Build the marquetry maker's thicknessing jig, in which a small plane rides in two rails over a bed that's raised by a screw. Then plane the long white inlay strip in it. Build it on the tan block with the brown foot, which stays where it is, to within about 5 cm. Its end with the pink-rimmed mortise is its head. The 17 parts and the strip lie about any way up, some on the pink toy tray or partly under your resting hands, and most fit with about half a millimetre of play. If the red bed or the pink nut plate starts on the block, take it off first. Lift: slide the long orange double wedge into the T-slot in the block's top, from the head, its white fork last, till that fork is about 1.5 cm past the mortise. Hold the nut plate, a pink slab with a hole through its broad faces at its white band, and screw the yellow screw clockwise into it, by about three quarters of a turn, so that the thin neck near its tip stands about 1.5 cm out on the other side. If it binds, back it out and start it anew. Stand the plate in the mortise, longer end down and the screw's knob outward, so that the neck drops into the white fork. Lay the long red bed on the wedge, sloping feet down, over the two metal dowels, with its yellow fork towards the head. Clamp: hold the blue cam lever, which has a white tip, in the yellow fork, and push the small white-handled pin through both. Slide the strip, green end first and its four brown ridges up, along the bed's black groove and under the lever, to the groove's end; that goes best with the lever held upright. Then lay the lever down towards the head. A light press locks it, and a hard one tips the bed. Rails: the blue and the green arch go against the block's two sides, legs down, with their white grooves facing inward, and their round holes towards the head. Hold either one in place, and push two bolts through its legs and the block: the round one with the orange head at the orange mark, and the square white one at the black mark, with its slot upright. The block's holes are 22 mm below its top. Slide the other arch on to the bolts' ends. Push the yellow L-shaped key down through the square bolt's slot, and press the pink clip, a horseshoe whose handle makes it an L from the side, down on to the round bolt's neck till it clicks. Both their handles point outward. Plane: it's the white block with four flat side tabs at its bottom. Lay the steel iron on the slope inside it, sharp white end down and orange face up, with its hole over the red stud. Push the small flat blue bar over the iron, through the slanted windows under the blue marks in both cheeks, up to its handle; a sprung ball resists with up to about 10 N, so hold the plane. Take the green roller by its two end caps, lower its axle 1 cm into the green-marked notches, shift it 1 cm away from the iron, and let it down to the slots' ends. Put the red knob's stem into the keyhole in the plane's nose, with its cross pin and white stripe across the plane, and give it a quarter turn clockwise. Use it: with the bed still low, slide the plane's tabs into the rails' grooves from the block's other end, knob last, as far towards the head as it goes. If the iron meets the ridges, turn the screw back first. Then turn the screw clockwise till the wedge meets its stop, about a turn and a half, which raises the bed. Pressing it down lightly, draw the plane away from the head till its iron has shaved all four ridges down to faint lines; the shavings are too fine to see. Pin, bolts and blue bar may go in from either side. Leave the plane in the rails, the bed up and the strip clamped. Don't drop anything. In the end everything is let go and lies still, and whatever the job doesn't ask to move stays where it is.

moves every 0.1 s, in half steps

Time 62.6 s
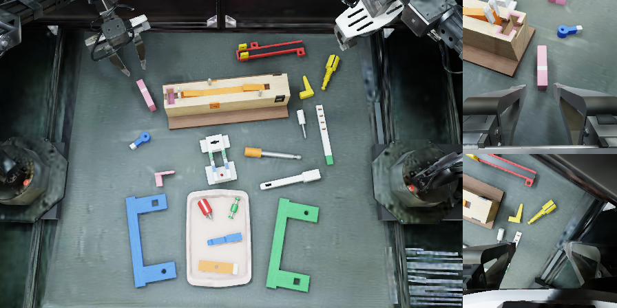C575 R564692367497599510414502449061 L440729364532573439589499546032

L491508495
L493506496
L493506496
L493504496
L493504496
L493504496
L493504496
L493504496
L493504496
L495502497
L494502499
hold
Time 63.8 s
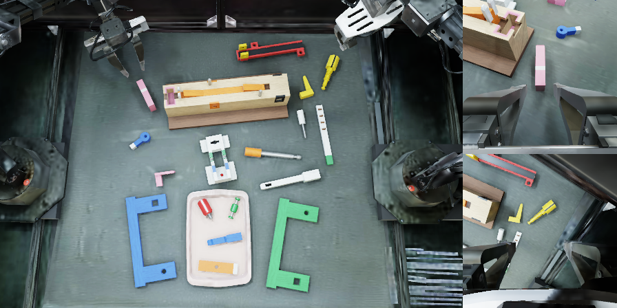C575 R564692367497599510414502449061 L439730364532572438589500547032

hold
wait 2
L502516492
L508532486
L509526489
L509526489
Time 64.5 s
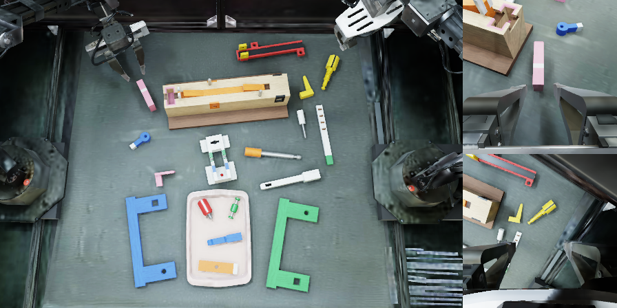C575 R564692367497599510414502449061 L439734362533571438588501547032

L512526488
L512528488
L511522490
L509518489
L508518491
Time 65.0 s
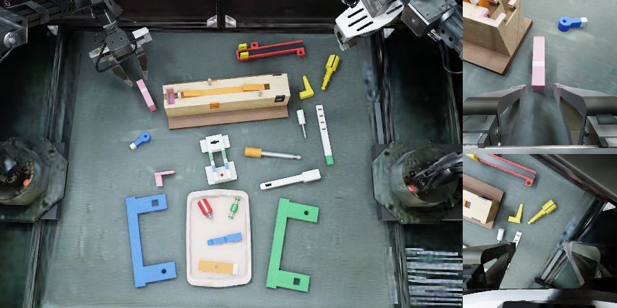C575 R564692367497599510414502449061 L440739361533571438588501547032

L508518491
L508518491
L508516491
L509510494
L506506494
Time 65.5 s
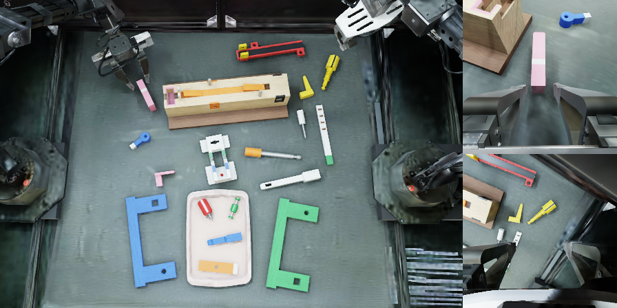C575 R564692367497599510414502449061 L441742360533571438588501548032

L506502494
L506502494
L506500494
L506500494
L507500497
L507500497
L507500497
L507500497
L507500497
L507500497
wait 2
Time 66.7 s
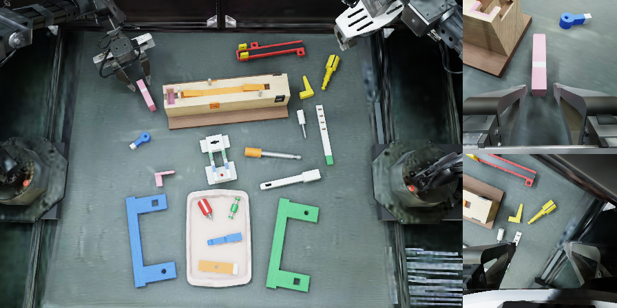C575 R564692367497599510414502449061 L441742359532571438588501547032

hold
hold
L502500501501500498468
L500498500501502498468
L500498500500500500481
L497500501500500500485
